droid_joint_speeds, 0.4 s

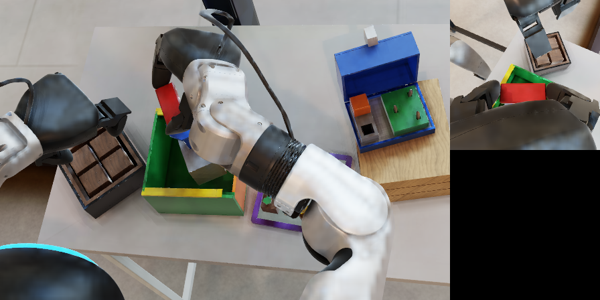R joints -76 -21 53 13 11 54 18, 352 67 203, -29 60 -75, 90 44 -1, 56, tips -22 53 131, -25 116 125, -51 43 53. L joints -29 53 -15 -2 43 -24 -28, 319 177 161, 7 8 -99, 58 -81 -2, 53, tips 21 49 128, 20 106 127, 47 33 51. Camera 1 -199 854, 40 25 -88, 12 -97 -23

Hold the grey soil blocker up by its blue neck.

[-0.23, -0.09, -0.17, -0.31, 0.07, 0.71, 0.03, 0.88, 0.000, 0.000, 0.000, 0.000, 0.000, 0.000, 0.000, 0.000, 0.000, 0.04, -0.21, 0.08, -0.14, -0.09, 0.50, -0.21, 0.57, -0.001, 0.011, -0.001, -0.002, -0.007, -0.001, 0.000, 0.000, 0.000]
